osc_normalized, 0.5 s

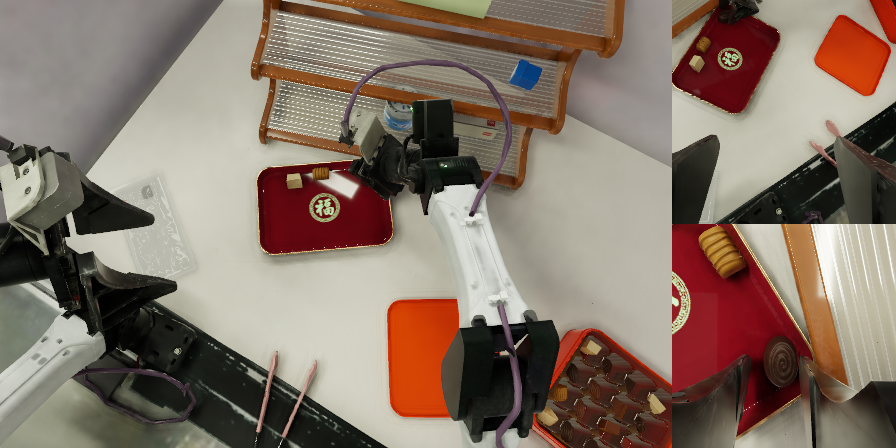R 443 100 33, 3 72 -69, 99 6 11, 35. L 135 213 319, 71 -56 -44, -50 -83 24, 86. Camera 150 -2 761, 23 14 -96, 51 -86 0

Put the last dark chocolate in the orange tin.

[0.001, -0.002, 0.003, 0.000, 0.000, 0.000, 0.18, 0.000, 0.000, 0.000, 0.000, 0.000, 0.000, -1.00]
